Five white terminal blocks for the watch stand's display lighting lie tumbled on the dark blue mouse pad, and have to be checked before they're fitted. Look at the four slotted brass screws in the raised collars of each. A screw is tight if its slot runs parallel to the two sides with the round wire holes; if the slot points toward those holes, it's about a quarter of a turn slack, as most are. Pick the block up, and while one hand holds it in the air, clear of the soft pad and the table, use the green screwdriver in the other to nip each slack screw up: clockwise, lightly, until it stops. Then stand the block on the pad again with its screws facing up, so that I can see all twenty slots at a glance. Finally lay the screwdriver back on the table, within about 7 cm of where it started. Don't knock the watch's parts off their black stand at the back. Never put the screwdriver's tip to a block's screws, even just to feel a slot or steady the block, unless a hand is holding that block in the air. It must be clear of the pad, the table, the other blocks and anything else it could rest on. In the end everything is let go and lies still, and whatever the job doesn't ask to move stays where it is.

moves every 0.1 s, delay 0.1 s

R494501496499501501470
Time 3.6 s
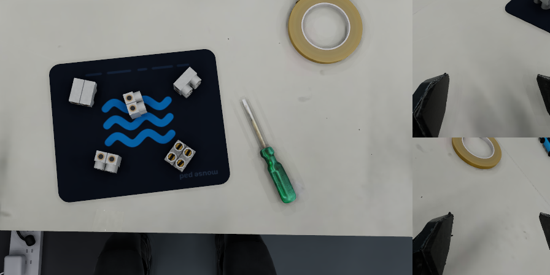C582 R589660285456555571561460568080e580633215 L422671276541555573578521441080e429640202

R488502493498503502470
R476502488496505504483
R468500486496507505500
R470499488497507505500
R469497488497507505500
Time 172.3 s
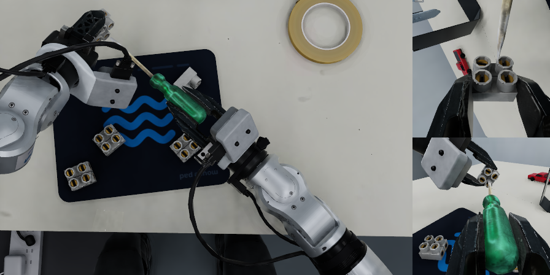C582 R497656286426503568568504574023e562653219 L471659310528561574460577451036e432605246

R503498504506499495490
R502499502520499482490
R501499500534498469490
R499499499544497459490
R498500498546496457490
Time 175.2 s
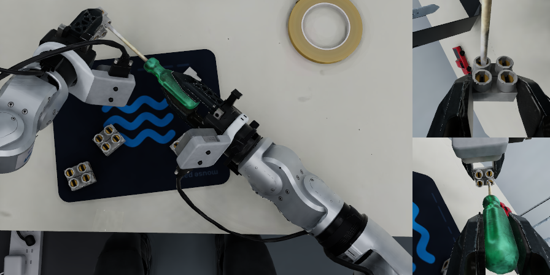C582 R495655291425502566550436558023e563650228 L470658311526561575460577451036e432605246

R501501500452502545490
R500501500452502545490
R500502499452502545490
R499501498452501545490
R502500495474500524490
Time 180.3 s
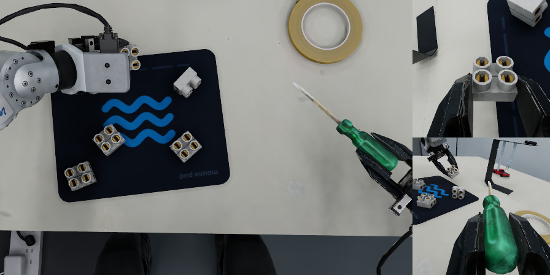C582 R559653270426503567566484574023e579632201 L480670302563570535504542409036e434615249

R513497502501503500490 L513502495484498481490
R509497503 L512503496484498482490
R507497502501503500490 L512503497485498482490
R507498502500503500490 L509505499487497484490
R507498502500503500490 L506506500489497486490
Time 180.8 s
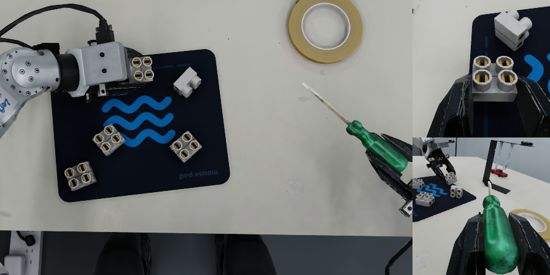C582 R561652270426503567566484573023e579632202 L485675299578559521514515402036e438623251

R506499502 L505504501493498490490
R505499501 L503503502495499492490
R503500501 L503503502496499494490
L503504502497499495490
L502503501498500496490
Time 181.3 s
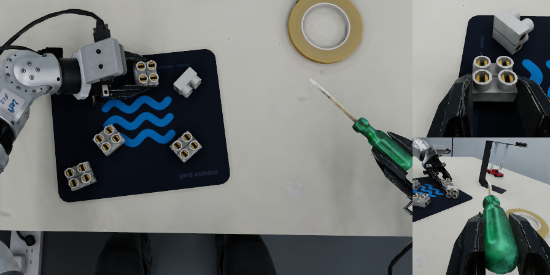C582 R563652270428503569568484572023e579632202 L487679298584552517518503402036e442630251

L502504501498500496490
L501506500497500496490
L501505500497499497490
L500505499
L501504498
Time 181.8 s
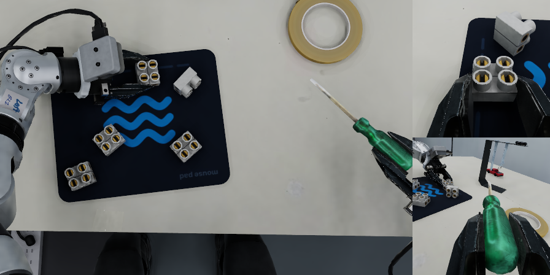C582 R563652270428503569568484572023e579632202 L487680299587547515517500402036e446634252

L501504499
L501504498
L501504499
L501504498
L500504498
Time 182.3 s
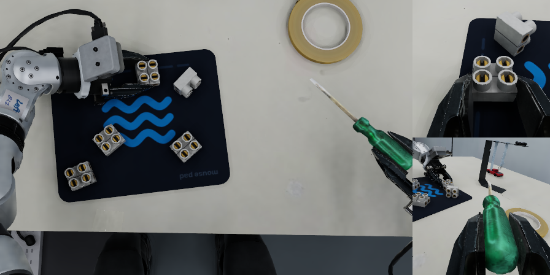C582 R563652270428503569568484572023e579632202 L487680299587547516518499402036e446634252

L501504498
L501503498
L501503498
L500503498
L499504499
L500503499
L500503499
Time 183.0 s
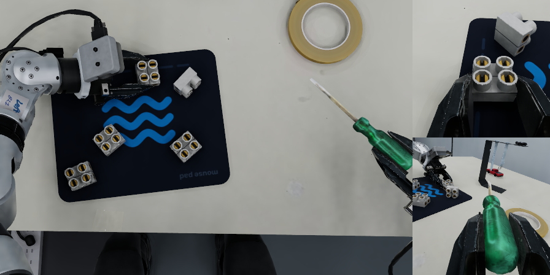C582 R563652270428503569568484572023e579632202 L487680299587547516518499402036e446634252

L501503498499500501521
L501503498499500501521
L501502498499501501517
L501498499
L501498500
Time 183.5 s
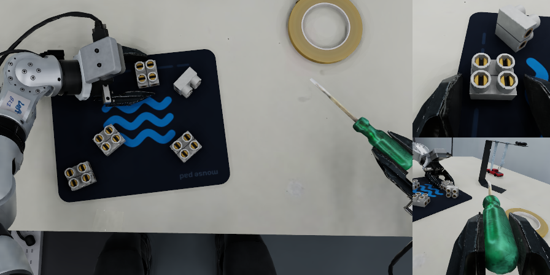C582 R563652270428503569568484572023e579632202 L487681299586548516520498402055e446634252

L501498500
L501498500
L498494499501501501500
L494490499502502502500
L492486498502504504500
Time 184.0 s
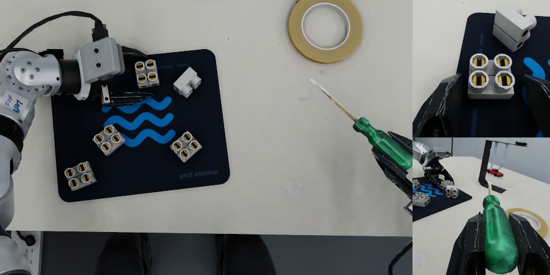C582 R563652270428503569568484572023e579632202 L486680298586549515518499402056e445633252

L491484498502505507500
L493483496503507510500
L495484495503509513500
L502489495504511516500
L506495496504512517500
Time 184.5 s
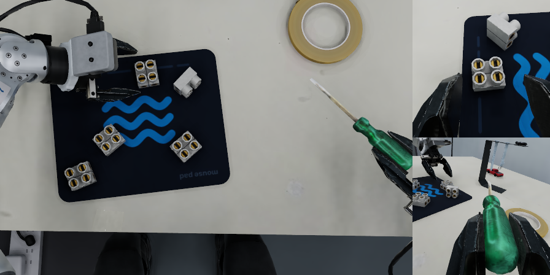C582 R563652270428503569568484572023e579632202 L483672297578562508505506400056e440622253

L508499496505512518500
L509501498505512519500
L512501498505512519500
L512501499506512519500
L510500499506511519500
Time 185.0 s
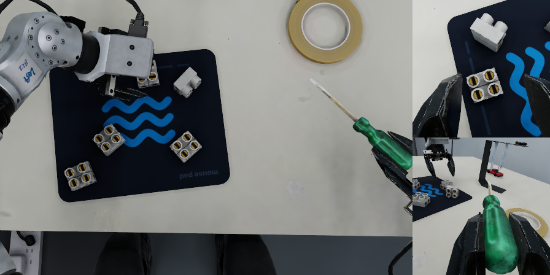C582 R563652270428503569568484572023e579632202 L488671296558582499481511402056e445614257

L510499500506512518500
L510499500506512518500
L510499500506512518500
L510498501506512519500
L509498501506511519500
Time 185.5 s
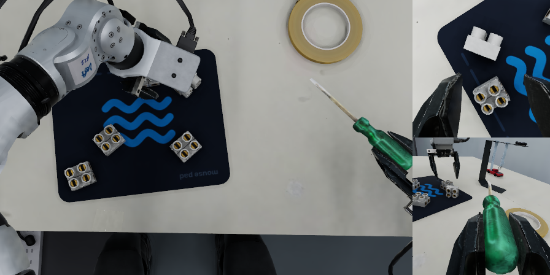C582 R563652270428503569568484572023e579632202 L494671295533594496458511410056e454609261

L509497503507511519500
L507497504507510518500e524497504
L505498504505507512500e515500502
L504496506505505510500
L506496504505506509500
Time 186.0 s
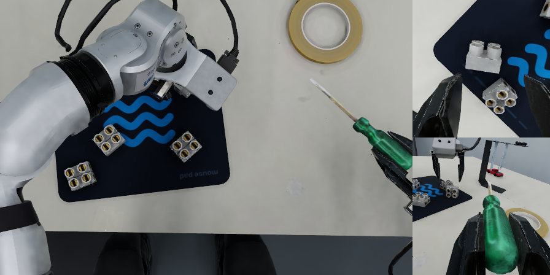C582 R563652270428503569568484572023e579632202 L497671295510599499443505418056e463606263

L507495504505507510500
L505496504505506510500
L505496505505506511500
L504496505505505509500
L502496506504503506500
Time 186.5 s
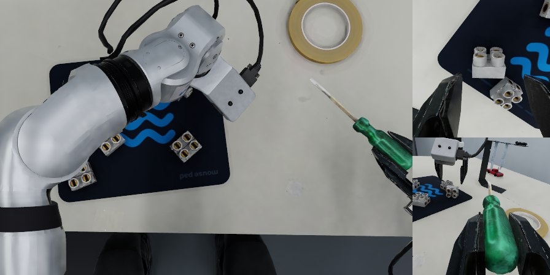C582 R563652270428503569568484572023e579632202 L502670294494600503432498426056e471606263

L500496505503501503500
L500497505
L500497504
L500497504
L500497504
L500498503
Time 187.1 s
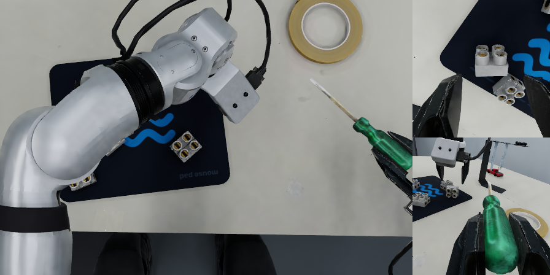C582 R563652270428503569568484572023e579632202 L501670295491599505432498427056e473606263

L500498502
hold
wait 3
L499509499500498500500
L497516498
L497516498500498500500
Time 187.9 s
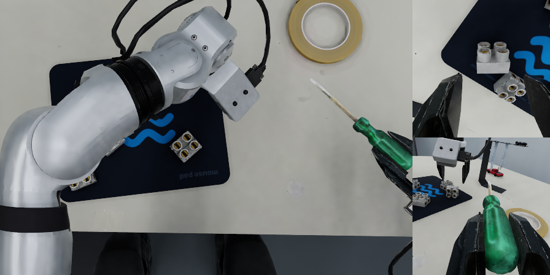C582 R563652270428503569568484572023e579632202 L501670295491599506433499426056e473606263

L497515498
L498514499
L499514499
L499512500
L499511501
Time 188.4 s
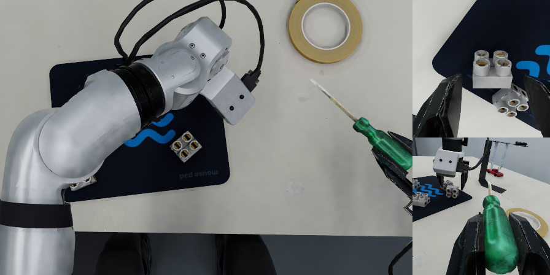C582 R563652270428503569568484572023e579632202 L501676295491599506434499425056e473610263

L498509500
L499509500
L498510499
L498509500
L499505500
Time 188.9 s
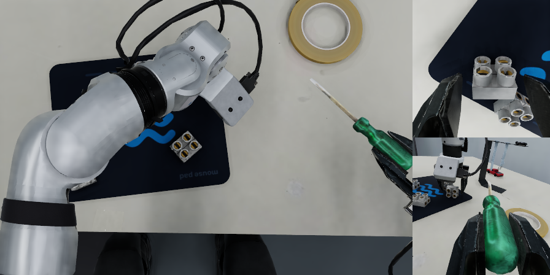C582 R563652270428503569568484572023e579632202 L500679295491599506434499425056e474612263

L499503499
L499503499
L499503498
L499503499
L499503499
L499502499
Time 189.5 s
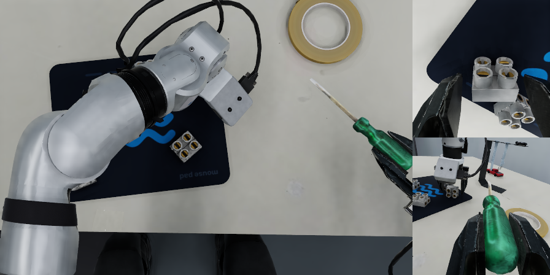C582 R563652270428503569568484572023e579632202 L500680295491599506434499425056e474612263

hold
hold
hold
L500500499500500500460
L500500500500500500460
L500500500500500500460
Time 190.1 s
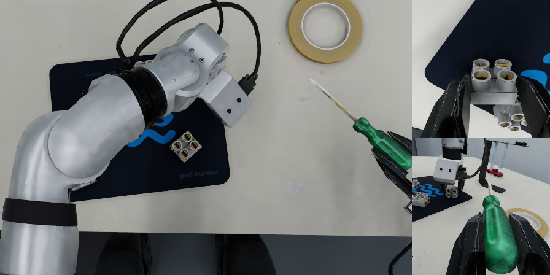C582 R563652270428503569568484572023e579632202 L500680295491599506433498426036e474612263

L500499501500499500465
L500499500500499500465
L500500500500500500465
L501494500502500498490
L501488500504500496490
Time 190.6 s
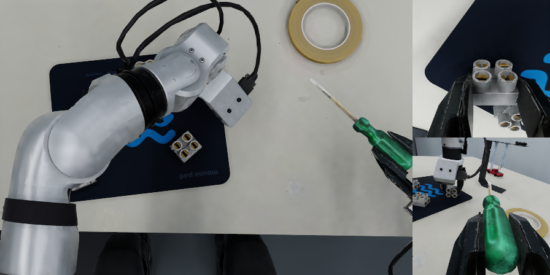C582 R563652270428503569568484572023e579632202 L500680295491599506434499425036e472611263

L498479502508500491490
L496474503510501487490
R493500501 L490475505513501485490
R487500502 L488479506514502483490
R473502504 L483483509515502483490
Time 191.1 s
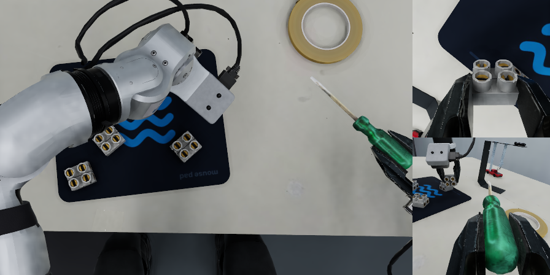C582 R562651271428502569568484571023e579632202 L495671298505598521436519425036e461604262

R464503506 L483484511516504484490
R469502504 L490490507511504488490
R467502503 L492493505509504490490
R464503505 L491492507509503490490
R457503506 L486490509511502489490
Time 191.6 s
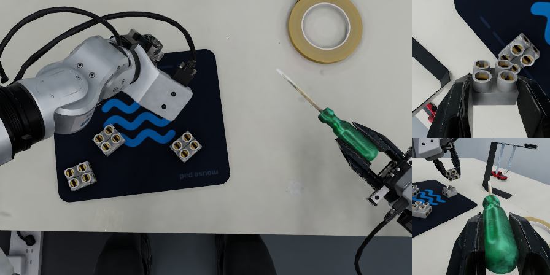C582 R550652274428503570569484571023e579632201 L486666302524589538442545432036e445602257

R468502504 L493493505507502492490
R468502503 L494493505507503492490
R464502505 L491491507509502490490e483508488
R456501506 L484490510511501489490e480509484
R467501503 L493489508509502491490
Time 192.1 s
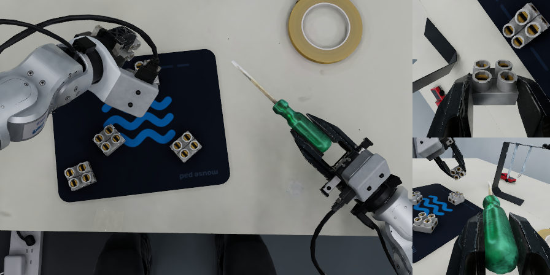C582 R535653277428503570569484571023e578635203 L478664305534580549449559438036e437603251

R467501502 L496487509509503492490
R463501504 L493488508509502491490
R455500505 L488489509509501490490
R467501502 L494490507507501492490
R467502503501499498490 L498491506506501494490
